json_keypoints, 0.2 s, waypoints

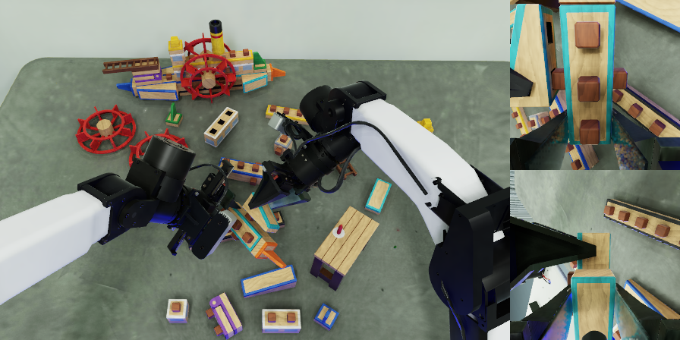R 340 -18 145, -30 70 -64, 33 -56 -76, 31. L 340 35 117, 32 -56 -77, -53 56 -63, 31. Camera 5 -8 708, 58 0 -81, 1 -100 0
{"right": {"points": [376.1, -101.9, 222.1, 331.5, -3.4, 164.2, 348.4, -31.8, 125.3]}, "left": {"points": [301.5, 101.6, 209.2, 326.9, 49.4, 101.1, 354.1, 20.5, 133.5]}}

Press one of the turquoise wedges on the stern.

{"right": {"points": [374.5, -98.8, 220.4, 334.6, -9.6, 150.0, 341.2, -20.9, 134.8]}, "left": {"points": [301.5, 101.4, 209.3, 335.2, 40.4, 111.1, 345.8, 29.1, 123.8]}}
